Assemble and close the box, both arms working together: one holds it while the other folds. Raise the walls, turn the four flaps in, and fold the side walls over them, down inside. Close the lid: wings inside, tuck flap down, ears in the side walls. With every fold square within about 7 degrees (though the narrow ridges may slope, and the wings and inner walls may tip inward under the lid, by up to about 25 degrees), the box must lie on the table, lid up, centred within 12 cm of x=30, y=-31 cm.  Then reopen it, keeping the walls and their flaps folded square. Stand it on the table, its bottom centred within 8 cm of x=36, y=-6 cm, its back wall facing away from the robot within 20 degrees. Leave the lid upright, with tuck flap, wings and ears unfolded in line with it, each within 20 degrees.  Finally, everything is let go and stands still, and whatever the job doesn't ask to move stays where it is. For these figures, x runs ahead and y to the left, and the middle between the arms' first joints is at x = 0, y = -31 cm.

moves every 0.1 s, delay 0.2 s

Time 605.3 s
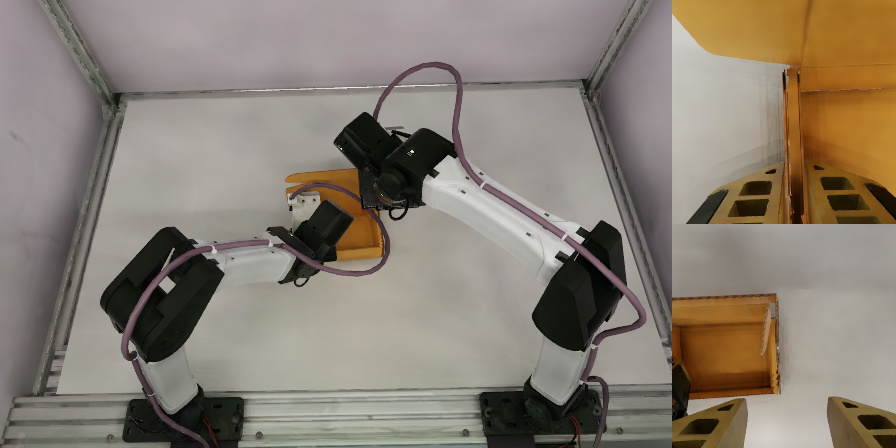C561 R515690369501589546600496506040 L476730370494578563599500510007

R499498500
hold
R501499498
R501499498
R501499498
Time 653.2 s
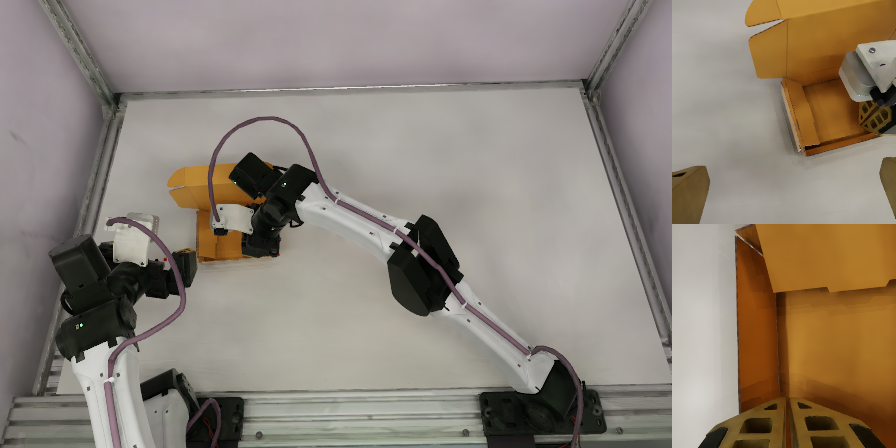C561 R446729361449586492495507600000 L418694345512559580599499486088

R507475503
R506473504502499502500
R507470505502499503500
R507468505502499503500
R508464506503499504500
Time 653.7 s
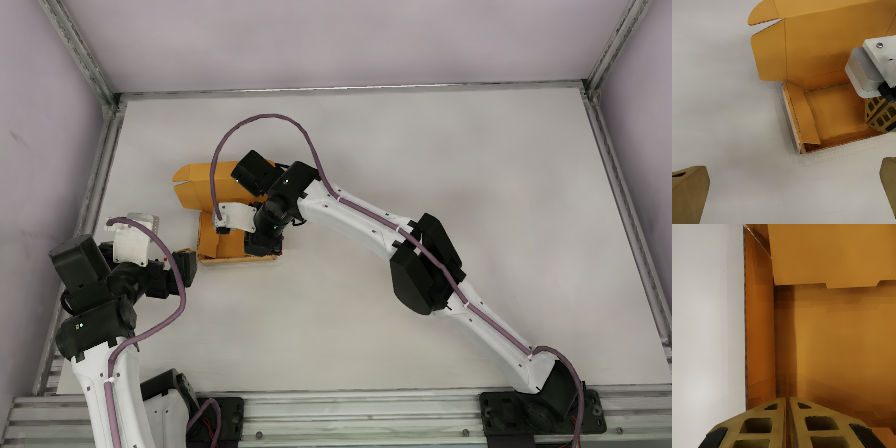C561 R448728361451587491495508600000 L418694345512559580599499486088

R508461506503499504500
R506464504503498504500
R504471503503498504500
R502476503502498504500
R501477503502499504500
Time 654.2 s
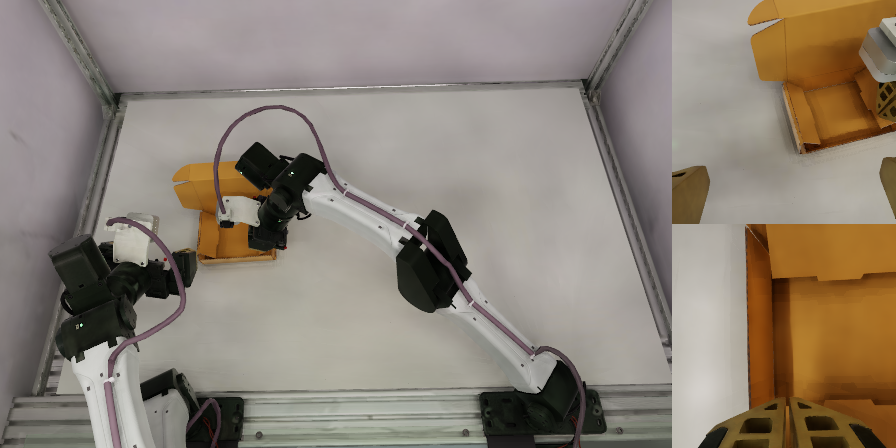C561 R451724362451587492495507600000 L418694345512559580599499486088

R501477503502499504500
R501476503502499504500
R501478503502499504500
R500484501501499503500
R499492500
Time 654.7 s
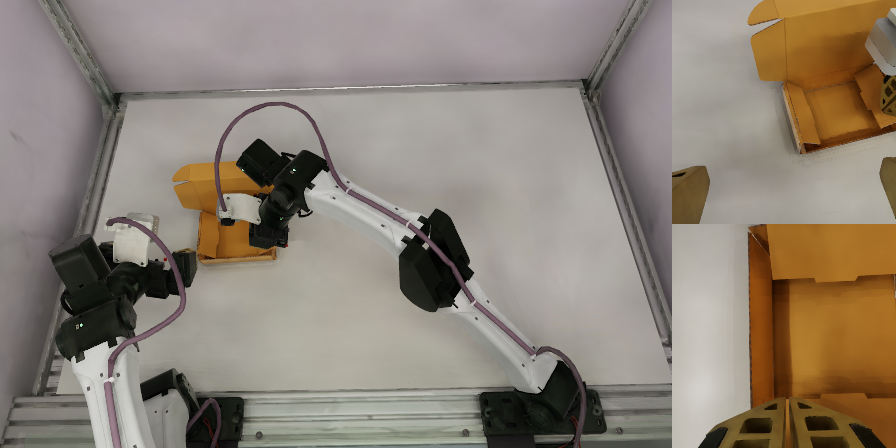C561 R451721362450586492495506600000 L418694345512559580599499486088

R499501499
R499503499
R498503500
R498503501
R498505500
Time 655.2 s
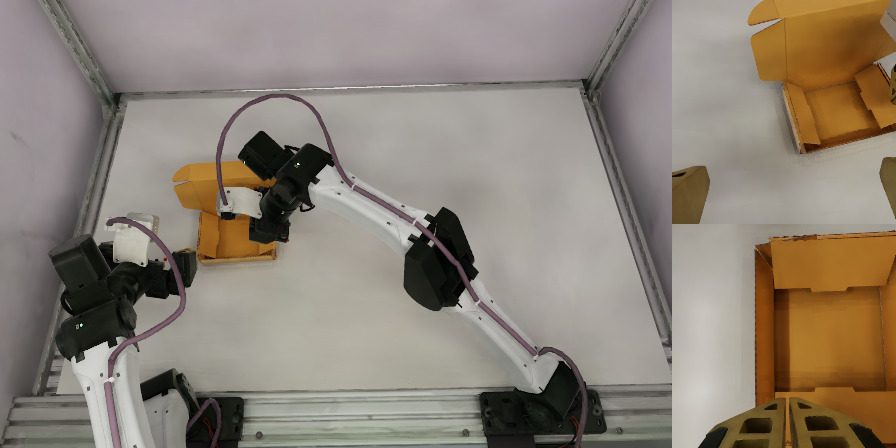C561 R451717362448585492494505600000 L418694345512559580599499486088

R499507500
R500509499
R500510499
R500510499
R500507494502501499530
R499503490504501499530
R498502488503501499540
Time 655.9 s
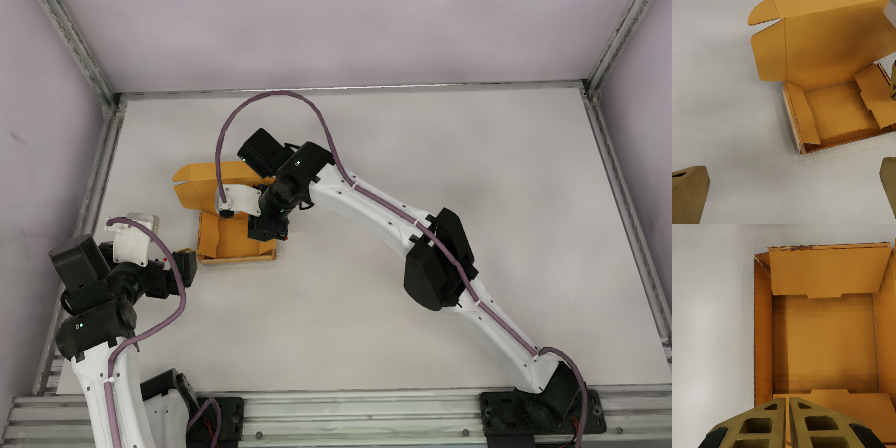C561 R451716363447585493494505600005 L418694345512559580599499486088

R489483492505501504523
R482474497506502507515
R482478500505502507500
R484485502504503506500
R483490503505502505500
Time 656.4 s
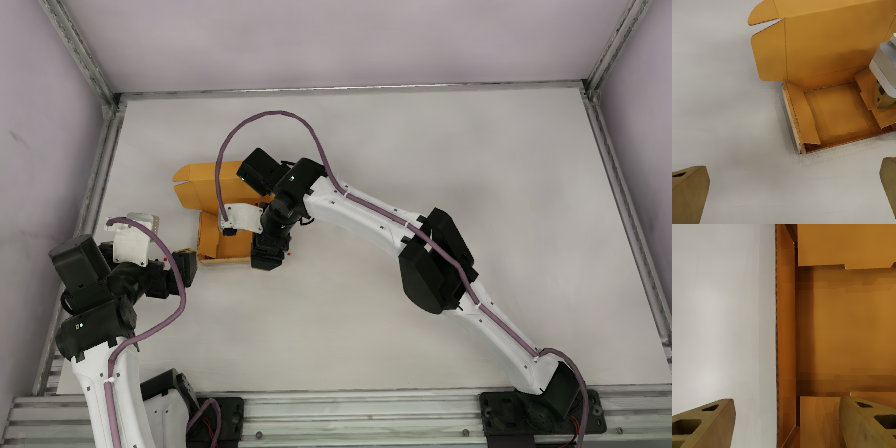C561 R452725358452587489493509599053 L418694345512559580599499486089

R481495504505502505500
R480500503504502504500
R483505503504502503500
R486512503503502501500
R488515503
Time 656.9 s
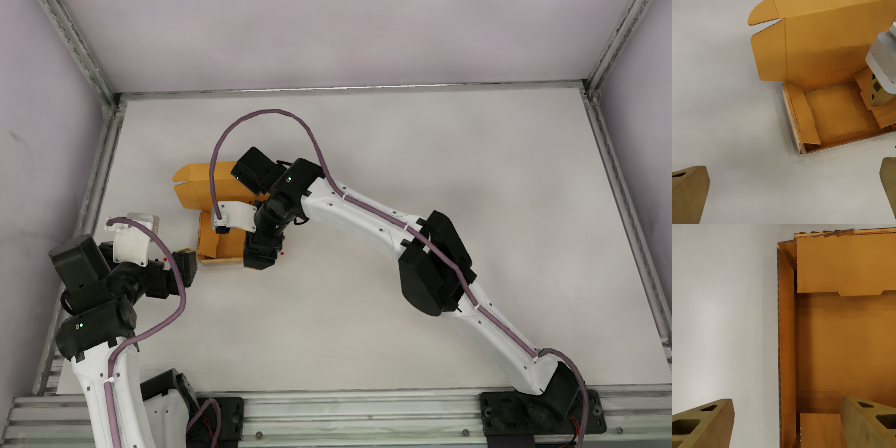C561 R449722357449586491494507600054 L418694345512559580599499486089

R488514504502502501500
R487513503503502501500
R487511503503502501500
R487508503503502502500
R488507503503502502500
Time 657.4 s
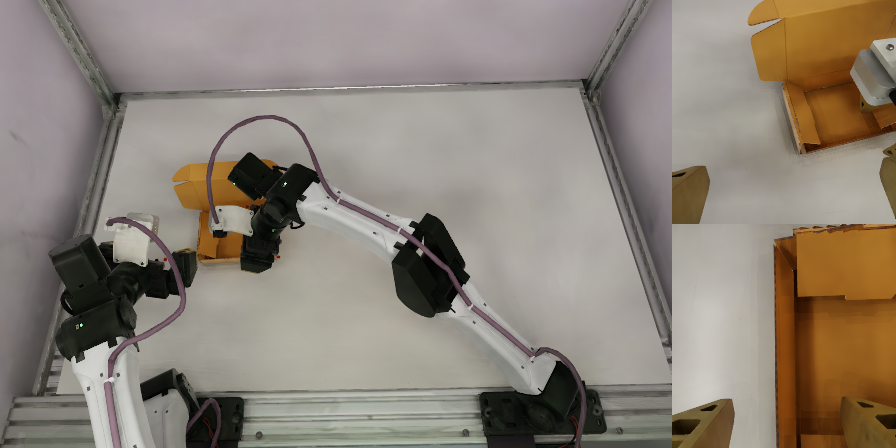C561 R447726357449586490494508599054 L418694345512559580599499486089

R490507503503502501500
R491507503503502501500
R491507503503502501500
R492506503503502501500
R492506503503502501500
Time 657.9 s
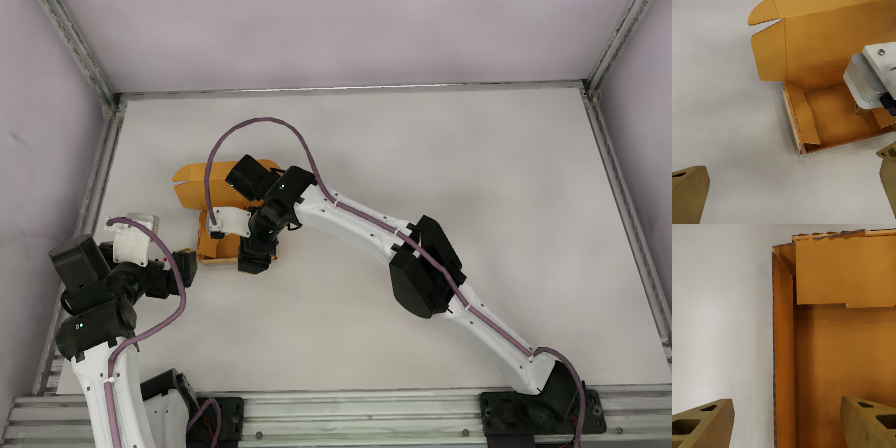C561 R445727357449585490494508600054 L418694345512559580599499486089

R492506503503502501500
R494506502503501500500
R496505502
R499503502
R500499503
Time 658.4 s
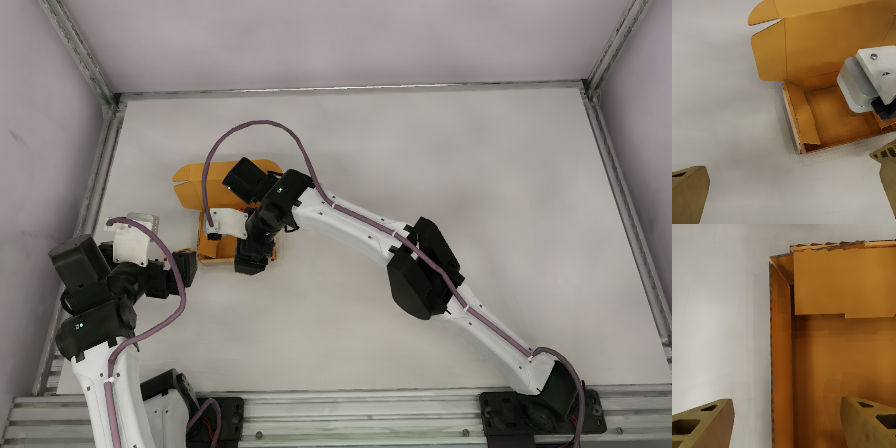C561 R444728357448585492494506600054 L418694345512559580599499486089

R500496503
R500496502
R500496502
R500497501
R501498500
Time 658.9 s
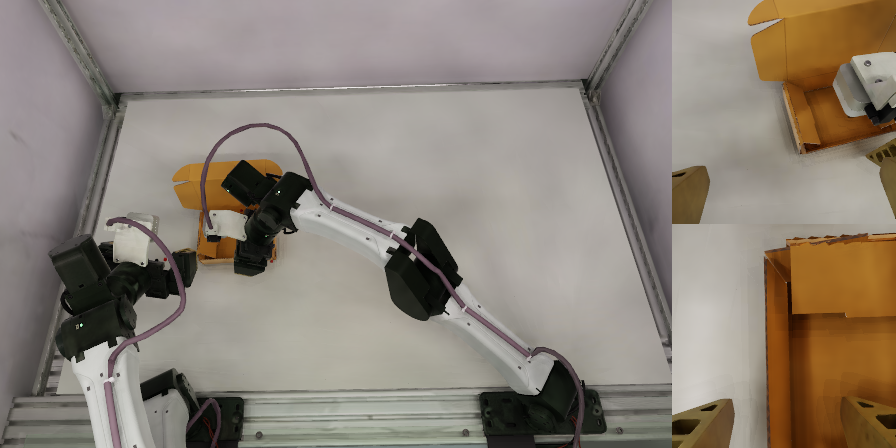C561 R443729358448585493495505600054 L418694345512559580599499486089

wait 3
R501500500
R500502500
R499503499
R499504499
R499504500499500500495
R499504500499500500495
R499504500499500500495
R499505499499500500495
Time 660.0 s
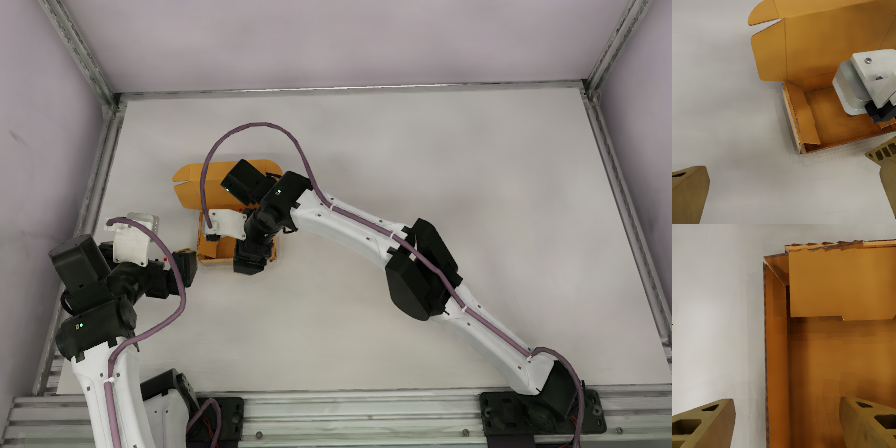C561 R443728358448585494495504600051 L418694345512559580599499486089

R500505499499500500495
R500505499499500500495
R500505499499500500495
R500505499499500500495
R500505498499500499495
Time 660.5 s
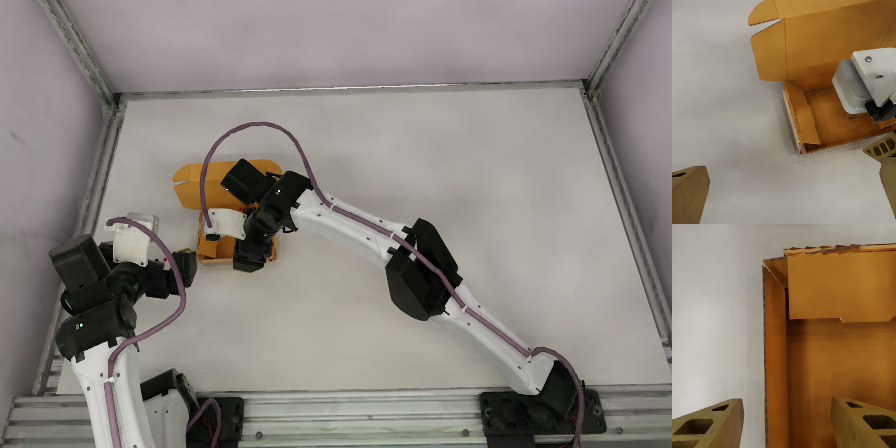C561 R443728358448585494495504600043 L418694345512559580599499486089

R501505498499500499495
R501504498499500499495
R501501499499500500495
R500499499500500500495
hold
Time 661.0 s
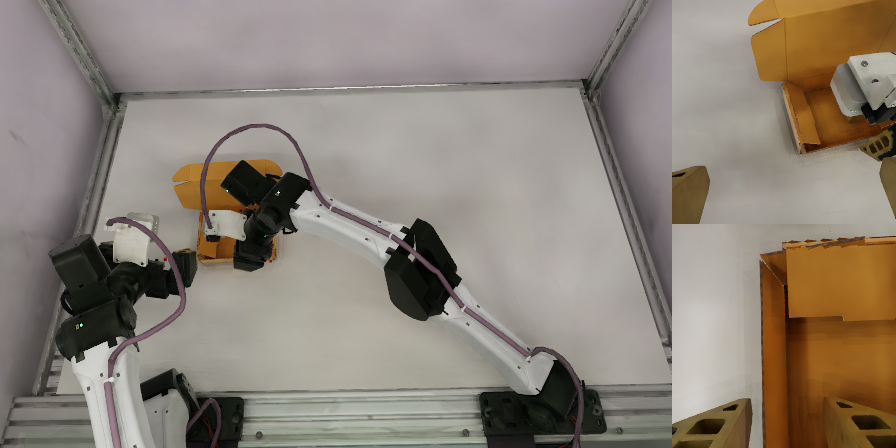C561 R443729358448585494495505600034 L418694345512559580599499486089

hold
R500498500
hold
R500498500
R499496500500500501495
R499496501500500501495
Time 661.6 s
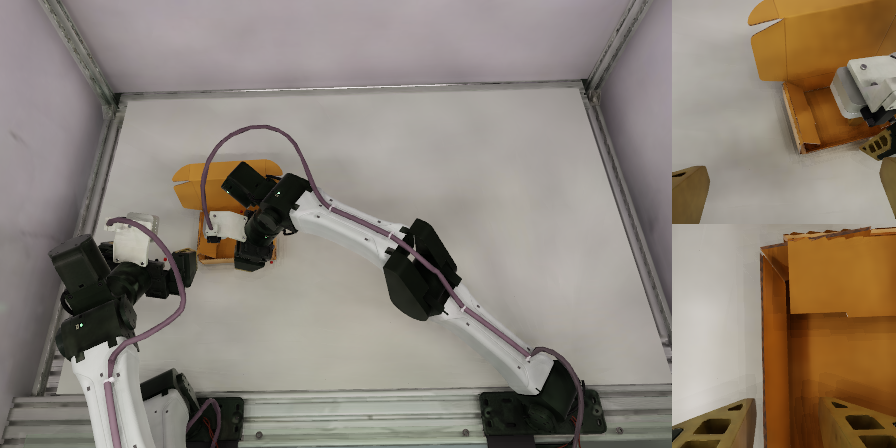C561 R443730358449585493495505600031 L418694345512559580599499486089

R499495501500500501495
R499496500500500501495
R499496500500500501495
R499496500500500501495
R499496501500500501495
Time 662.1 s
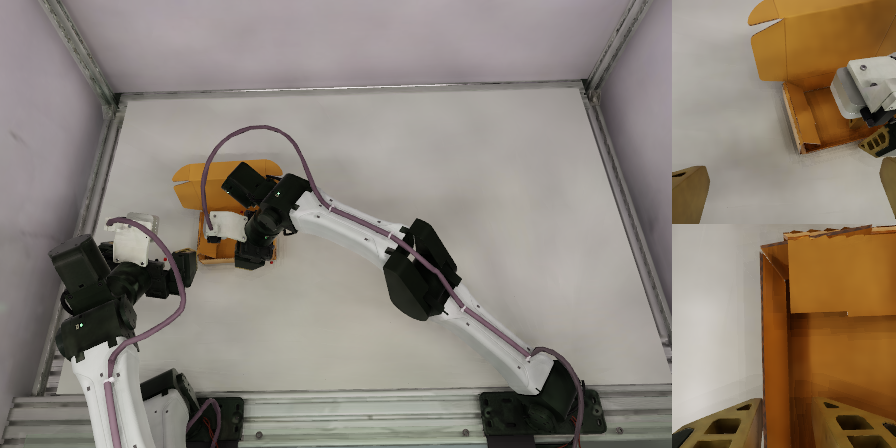C561 R443731358449586493495505600023 L418694345512559580599499486089

R499496500501500501495
R499496500
R499496500
R500495501
R500495500
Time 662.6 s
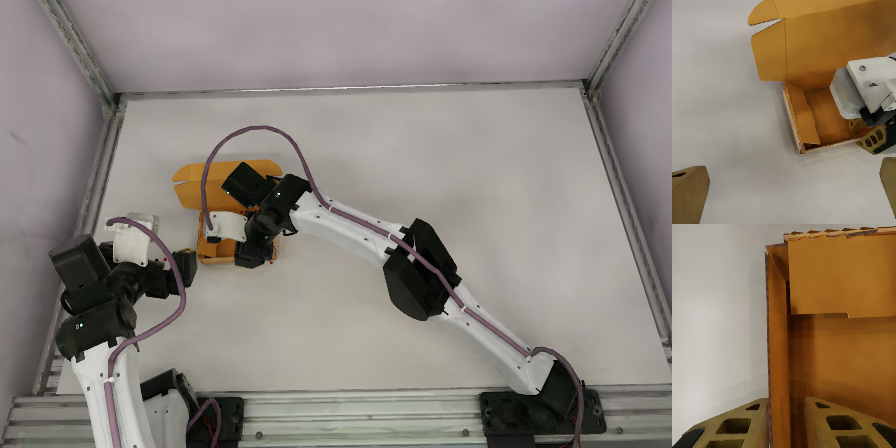C561 R443731358448585493495505600016 L418694345512559580599499486089

R500495500
R500495500500500500495
R500493501501500501495
R499493501501500501495
R500493501501500501495
R499493501501500501495
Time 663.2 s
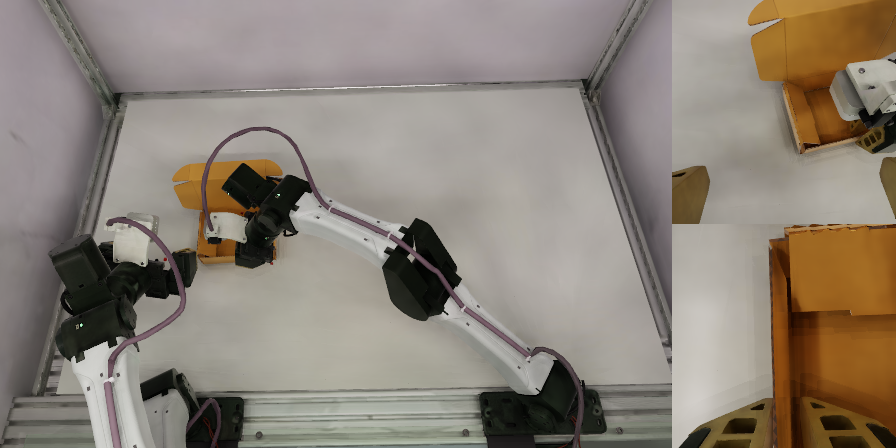C561 R443731358449585493495506600011 L418694345512559580599499486089

R499494501501500501495
R500496501
R500498500
hold
R500501500500500499508
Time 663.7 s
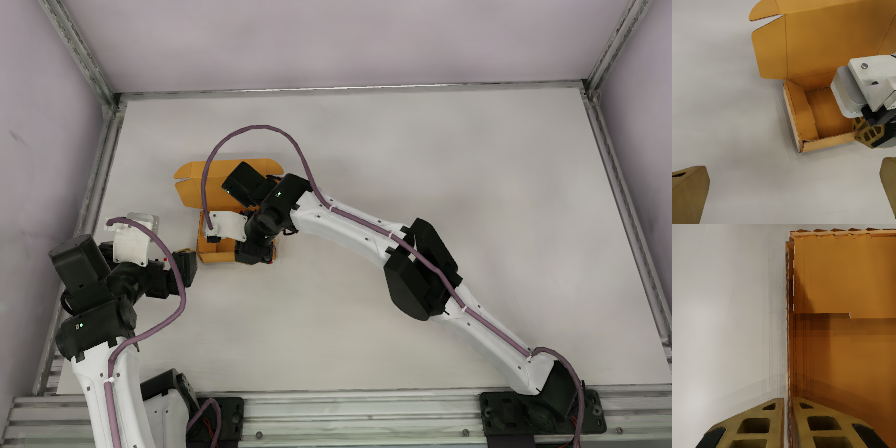C561 R443730358448585493495505600002 L418694345512559580599499486089

R500502500
R500503501
R501504500
R502506499
R503509498
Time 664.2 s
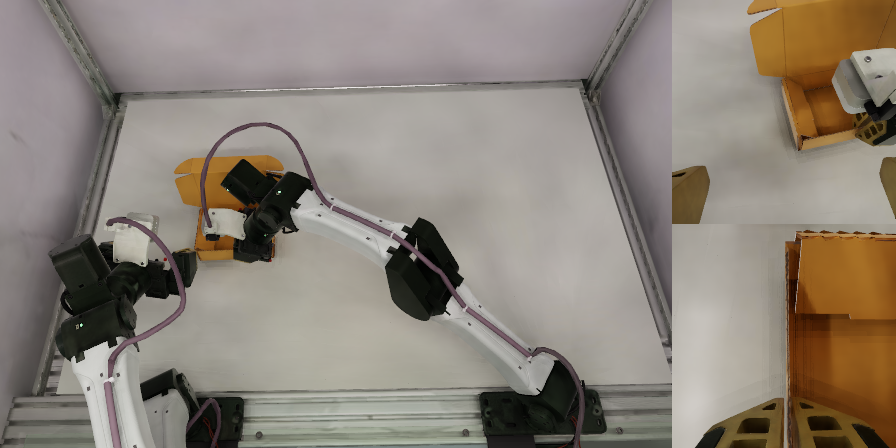C561 R442728358447584494495504600002 L418694345512559580599499486089

R503509499
R503508499
R502509499
R502512499
R502512499
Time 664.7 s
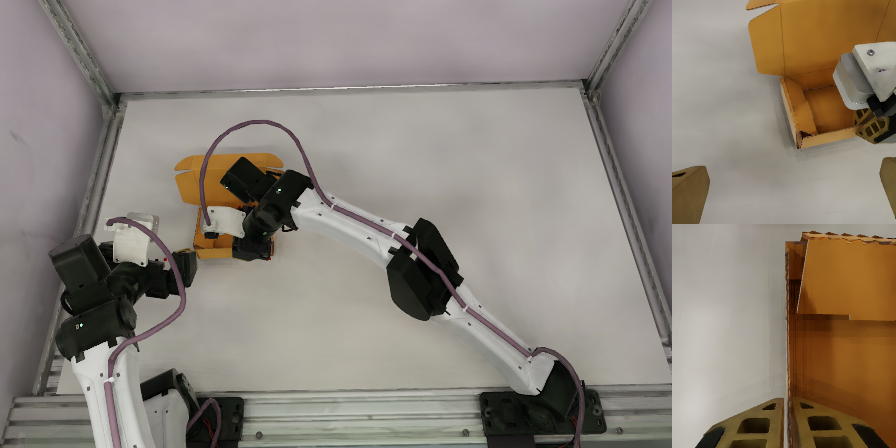C561 R442726358446584494495504600002 L418694345512559580599499486089

R502512499
R502510499
R501506499
R501503500
R501503499
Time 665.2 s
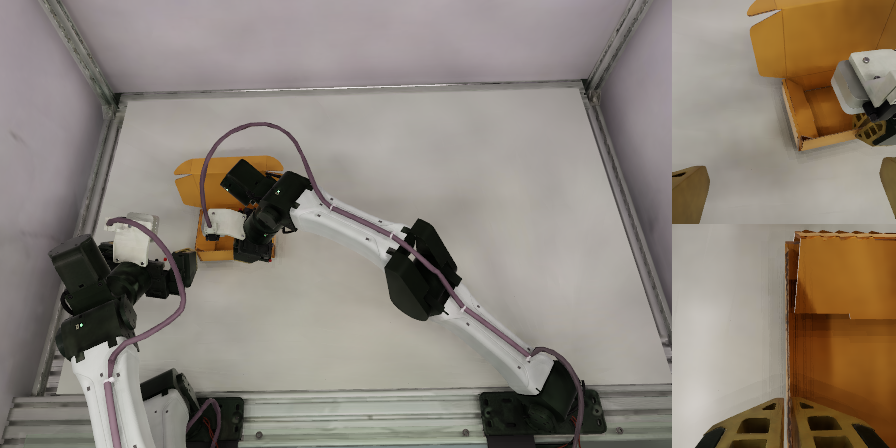C561 R443729358448585494495505600002 L418694345512559580599499486089

R501503499
R501503499
R501503499
hold
hold
R498498501
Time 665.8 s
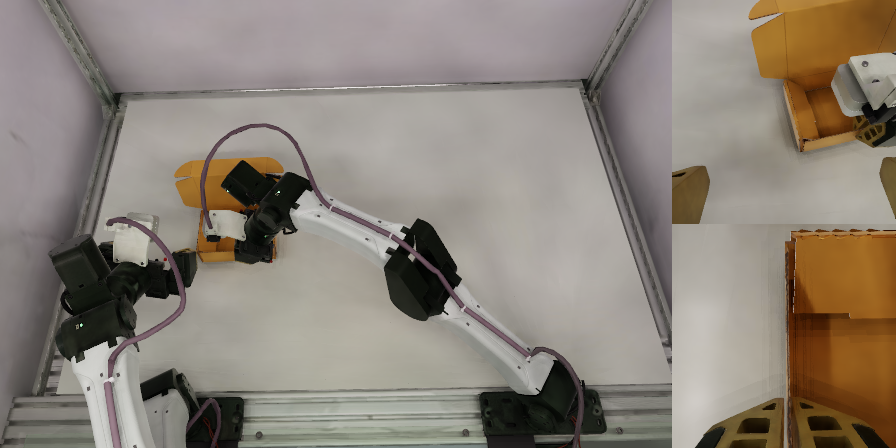C561 R443730358449586493496505600002 L418694345512559580599499486089

R498496501
R498496501
R498496501
R498496501501500502514
R498497501501500502511
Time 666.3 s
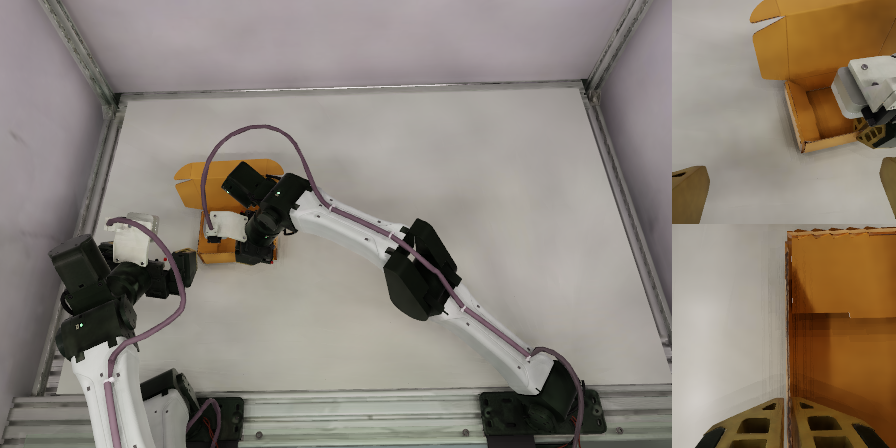C561 R443730358449586493496506600002 L418694345512559580599499486089

R498496501501500502506
R497491502
R496489502
R497490502
R498491501501500502521
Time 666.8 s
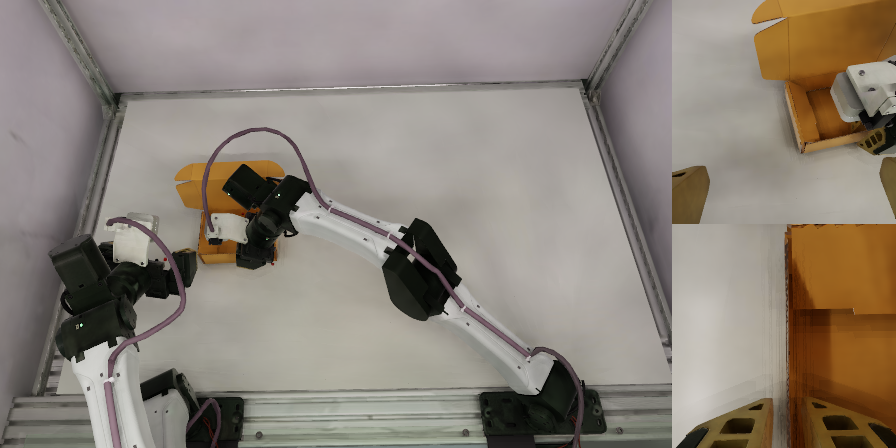C561 R444732358449586493496506600013 L418694345512559580599499486089

R499491501500500501521
R499491500500499501512
R499492500
R500494499
R502497499
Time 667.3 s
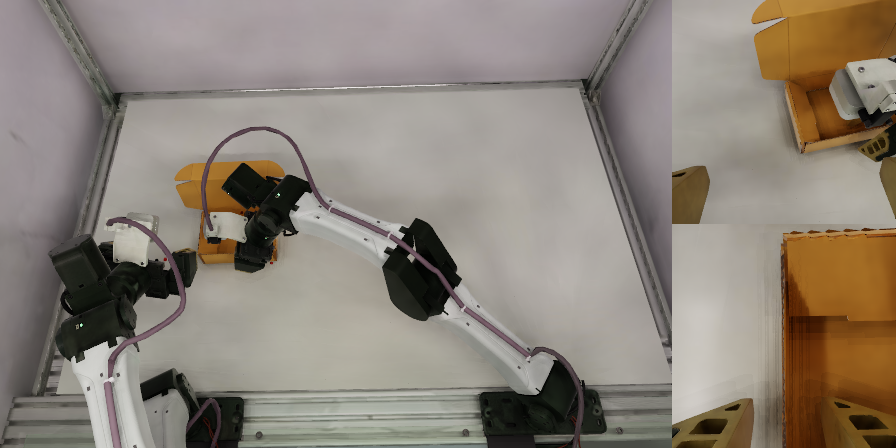C561 R443731358448585494496505600033 L418694345512559580599499486089

R503499498
R502500498
R502502498
R502504498
R502505499
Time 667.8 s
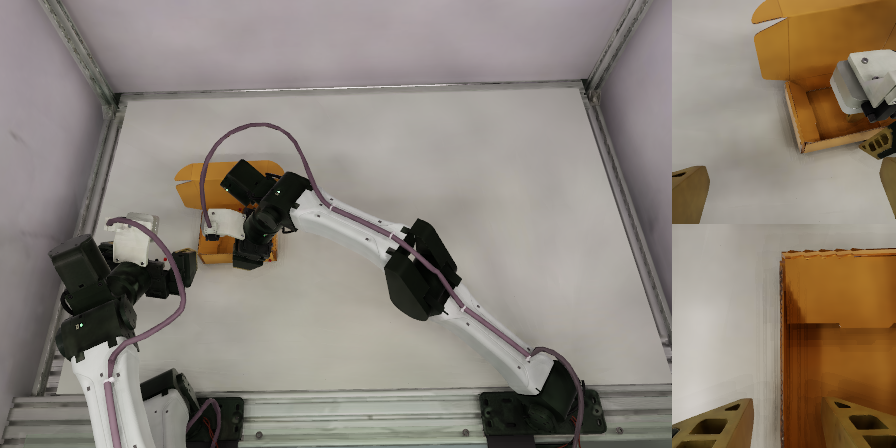C561 R442729358447585494495504600033 L418694345512559580599499486089

R501505499
R501504499
R500504499
R501505499
R501504500
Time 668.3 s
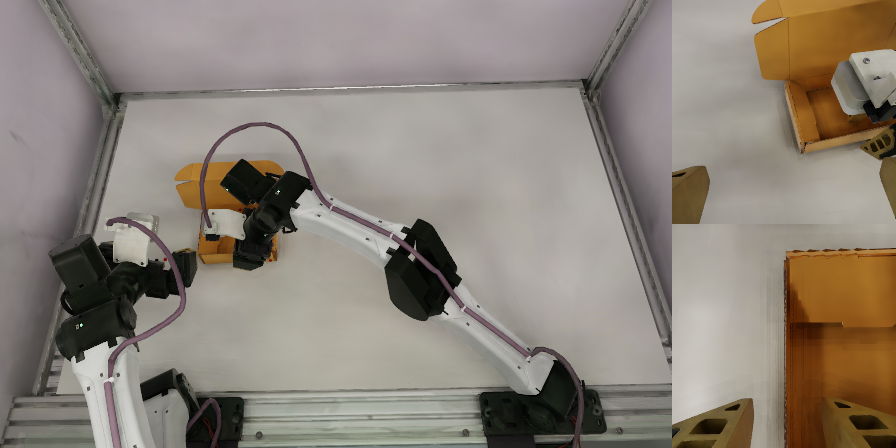C561 R443728358448585493495505600033 L418694345512559580599499486089

R500504500
R500504500
R500504500
R503499500
R507494501
R512485501500501500505
R517475501500500500505
R520456504502501502505
R521439509503501504500
R520442509504508505500
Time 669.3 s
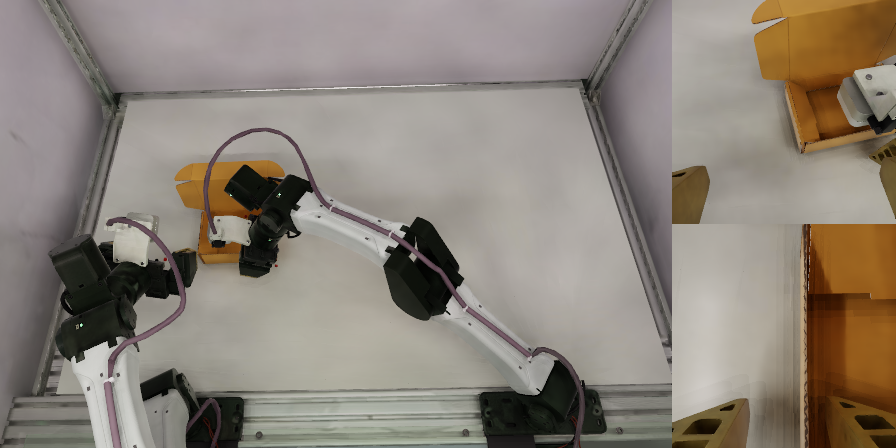C561 R446731356452587490494508600038 L418694345512559580599499486089

R517455507504515504500
R515471504503522503500
R507475510506527504500
R504475516508530505500
R501470516509530506500
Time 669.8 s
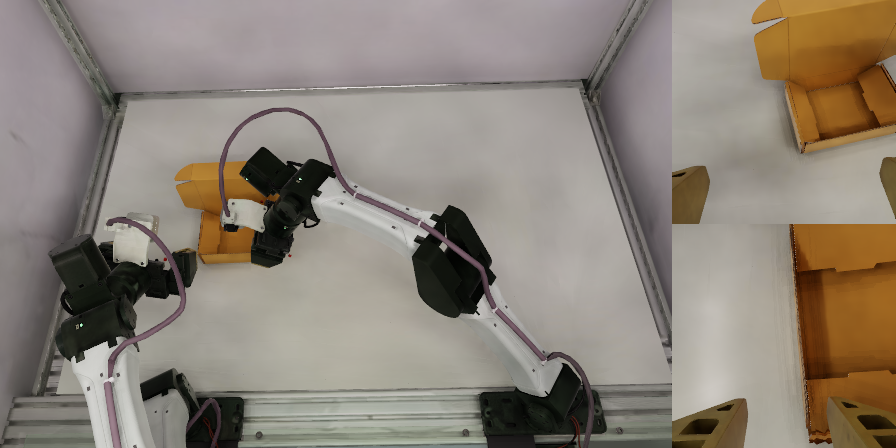C561 R455719356451587495506509599040 L418694345512559580599499486089

R498469515510531507505
R496470515510532507505
R496473516510533506500
R496476516510534506500
R499477517510535506500 L504508506496497500495
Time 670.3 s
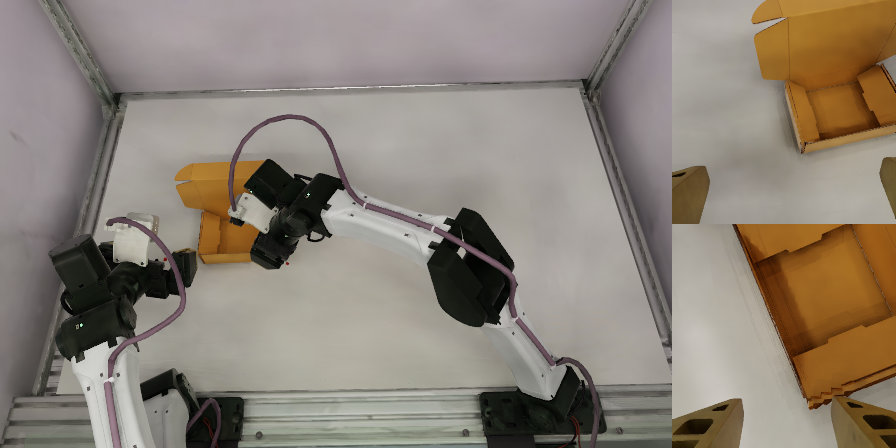C561 R458717357453588511533506594044 L418694345512559580599499486089

R501477516510535506500 L509516511493495500495
R501474517511535507500 L511522516491492500492
R502473517511535507500 L505528518489487500492
R502474516511535507500 L501531518488484501492
R503474516511535506500 L500531518489483501492
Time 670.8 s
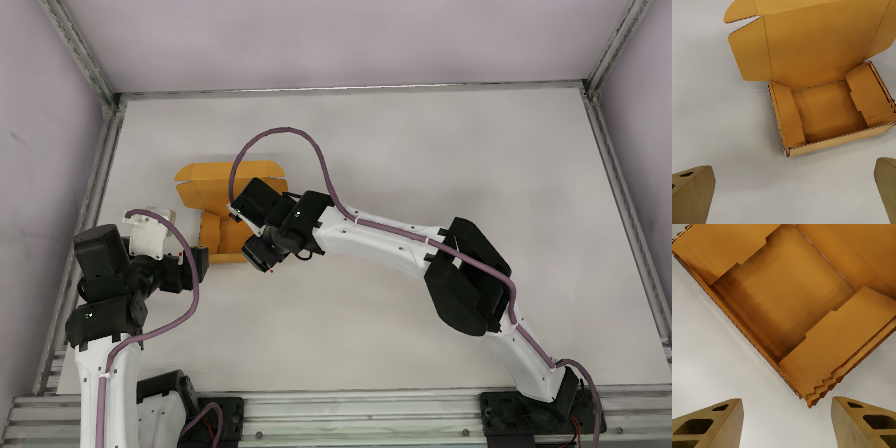C561 R458718358462587531565501576044 L423697348513564576599499484081

R502476516511534506500 L496528520491484502492
R503482515510533504500 L493526522493485502492
R507496512508532501500 L492523523495486502492
R510508510505530498500 L494518523497488502492
R512513508504524496500 L495510519499491502492
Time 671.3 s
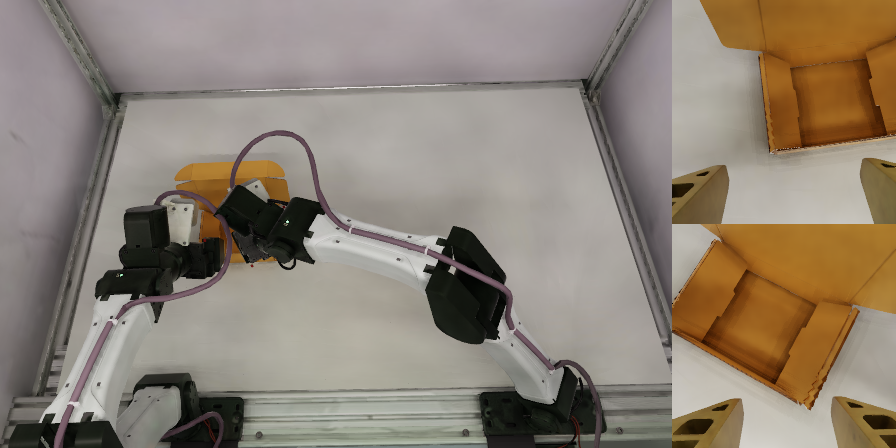C561 R456710360468582548585502552044 L427709354506576565600497494067

R512511508505524497500 L495503517502493502492
R512507508506526497500 L494499517504495502492
R509505508507528498500 L495500516504496501492
R509505506506522497500 L496500513503497501494
R513507504505515495500 L496498509502497501500
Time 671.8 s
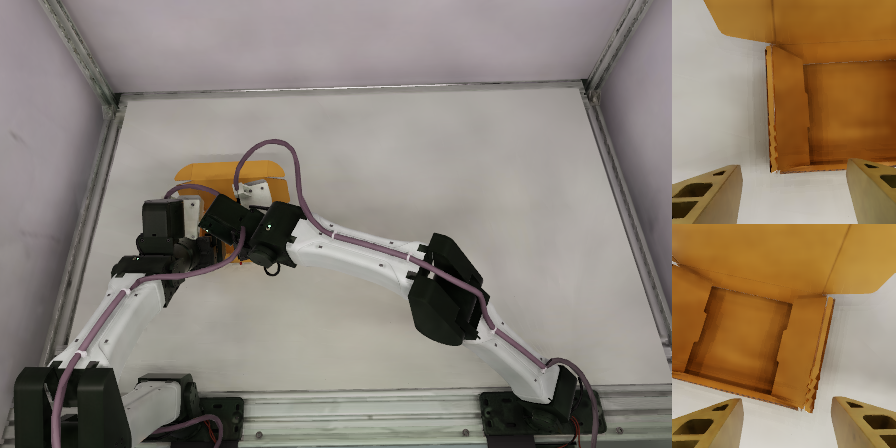C561 R456712362482581556597504526044 L426717359500579561600497503051

R515506504505510494500 L496497507502498501500
R512503505505507495500 L496497506
R509502506506506496500 L496498505
R508502506506505496500 L496498504
R506502505505504496500 L496498504
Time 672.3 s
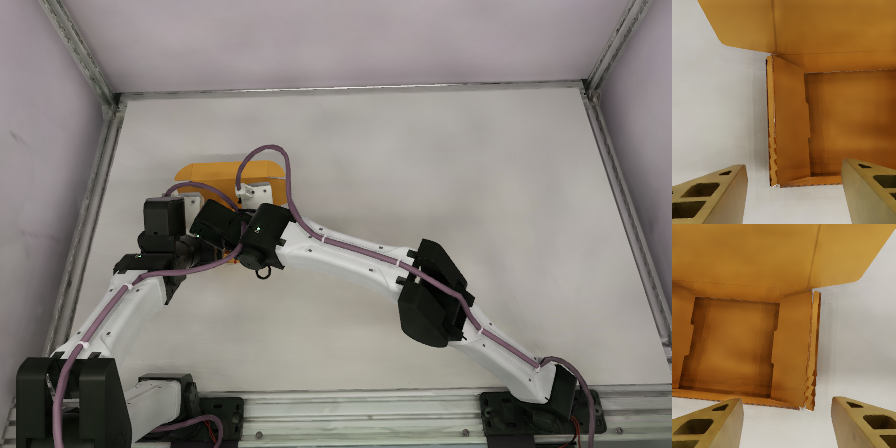C561 R457713361489581558599503514044 L426717361500579562600497503047

R505503504504503497500 L497497503
R502502502503502498500 L498497503
L499498502
L499500500
hold
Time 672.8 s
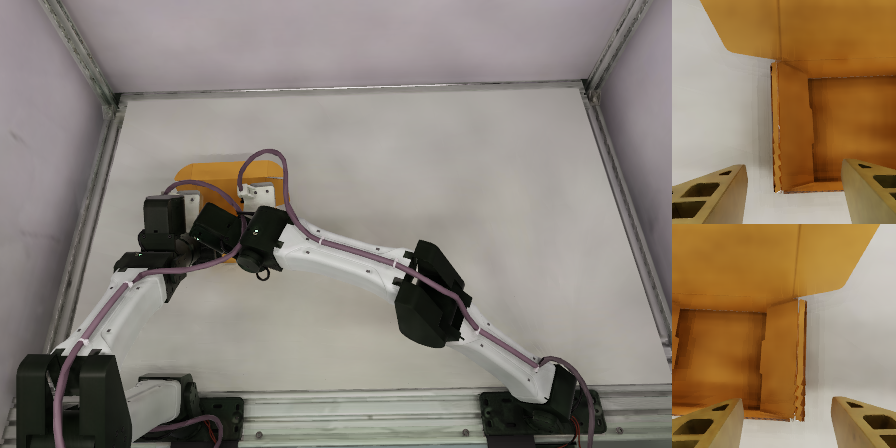C561 R459713363494578562600500510044 L426717362499578563600498504047

hold
hold
R500508502499503501500
R501516503498506501500
R501520505498506501500
R502519506499504501500
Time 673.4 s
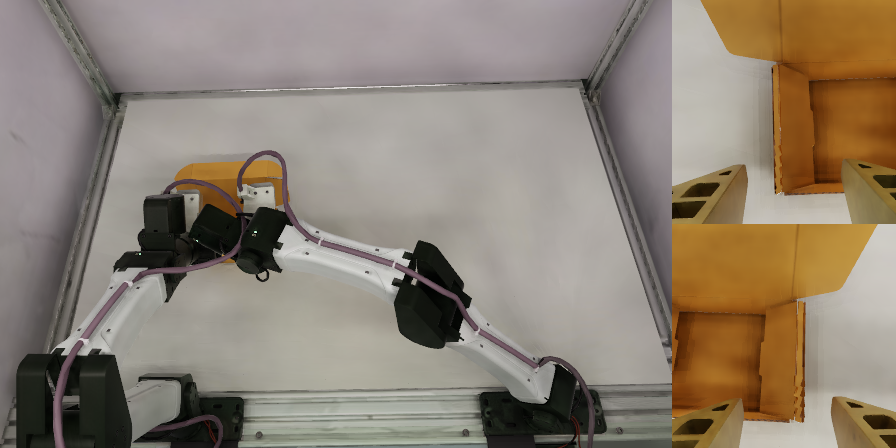C561 R459713363495578562600500509044 L425717362499578563600498505047

R503514508
R502511509
R500512511
R498513514
R500517515
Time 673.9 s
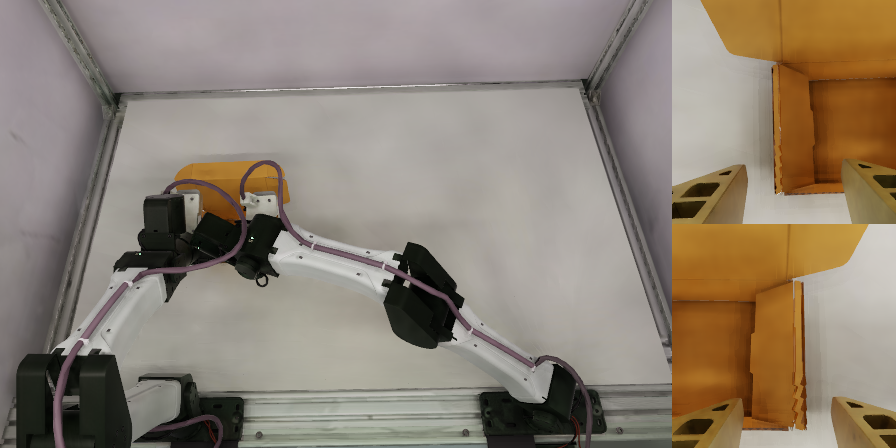C561 R459721363498579561600498506044 L425717362499578563600498505047

R501518516
R501516514
R500513513
R500512512
R500510511
